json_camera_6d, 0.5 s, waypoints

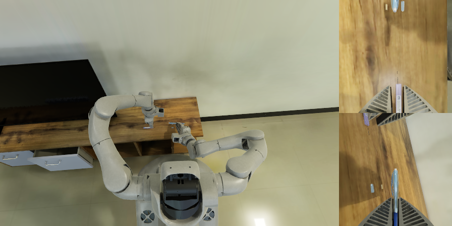R 57 80 1369, -29 -42 86, 12 -91 -40, 7. L -126 88 1386, 1 51 86, 3 86 -51, 18. Camera 1264, -2 -52 -86
{"right": {"position": [0.057, 0.080, 1.369], "rotation": [-0.950, 0.012, -0.313, 0.122, -0.907, -0.404], "gripper": 0.007}, "left": {"position": [-0.126, 0.088, 1.386], "rotation": [0.999, -0.033, 0.005, 0.031, 0.857, -0.514], "gripper": 0.018}}

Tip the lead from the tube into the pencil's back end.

{"right": {"position": [0.015, 0.087, 1.368], "rotation": [-0.910, -0.050, -0.411, 0.220, -0.899, -0.378], "gripper": 0.001}, "left": {"position": [-0.150, 0.093, 1.391], "rotation": [0.999, -0.033, 0.004, 0.030, 0.856, -0.516], "gripper": 0.020}}
